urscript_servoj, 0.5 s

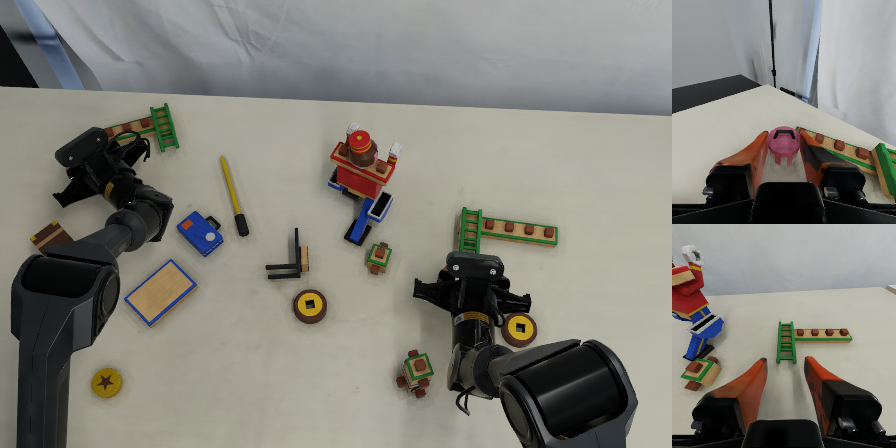R joints 18 115 -32 36 -48 -7, 396 -226 64, 86 -9 -50, -10 -99 1, 50. L joints -10 143 -89 -75 -51 43, 575 407 60, 65 69 -31, 72 -69 -2, 40. Camera -17 -42 989, 46 2 -89, 4 -100 0
servoj([0.3065, 2.0027, -0.5570, 0.6284, -0.8312, -0.1263]) # right
rq_move(127) # right
servoj([-0.1679, 2.5019, -1.5592, -1.3011, -0.8908, 0.7523]) # left
rq_move(152) # left

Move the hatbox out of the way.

rq_move(129) # right
servoj([-0.1642, 2.5581, -1.5881, -1.2424, -0.9160, 0.6767]) # left
rq_move(255) # left
